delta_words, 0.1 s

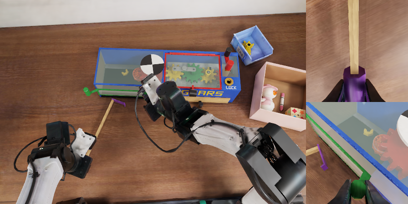R -31 778 336, -56 58 59, 73 0 68, 16. L -245 847 119, 4 100 7, 94 -2 -35, 20. Camera 885, -1 93 37, 100 1 0

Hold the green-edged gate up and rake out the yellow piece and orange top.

R right 1 up 18 tipaway 1 cw 1 tipleft 1 close 5 L up 1 away 1 tipaway 0 close 12
